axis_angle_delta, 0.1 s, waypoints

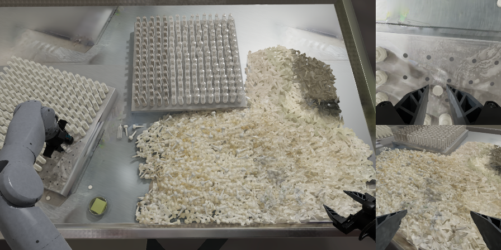R 252 -491 205, 69 43 -59, 50 -86 -4, 82. L 483 430 66, 0 0 -100, -97 25 0, 23. Camera 66 -44 1157, 42 0 -91, 0 -100 -1

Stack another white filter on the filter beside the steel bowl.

left position: 0.0 0.0 0.0; rotation: 0.09 -0.68 -0.72 0.2; gripper: 0.7
